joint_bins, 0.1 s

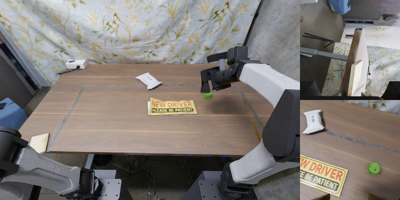R joints -5 87 72 -32 -18 -18, 392 -247 155, 66 25 -71, 34 -94 0, 73. L joints 104 104 17 45 59 -54, 100 524 19, 73 59 -34, 25 23 94, 39. Camera -124 24 623, 69 2 -72, 2 -100 -2

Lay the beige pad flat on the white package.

128 128 128 128 128 128 255 123 132 130 136 123 122 138
